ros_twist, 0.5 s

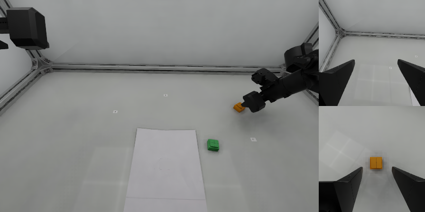R 432 -343 60, 41 25 -88, 51 -86 -1, 58. L 357 307 309, 76 4 -65, 5 -100 0, 86. Camera 42 11 439, 70 -1 -72, -1 -100 1

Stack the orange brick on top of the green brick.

right_twist: {linear: {x: 0.031, y: 0.021, z: -0.068}, angular: {x: 0.00, y: 0.00, z: 0.02}}
right_gripper: {position: 0.058}
left_twist: {linear: {x: 0.000, y: 0.000, z: 0.000}, angular: {x: 0.00, y: 0.00, z: 0.00}}
left_gripper: {position: 0.086}
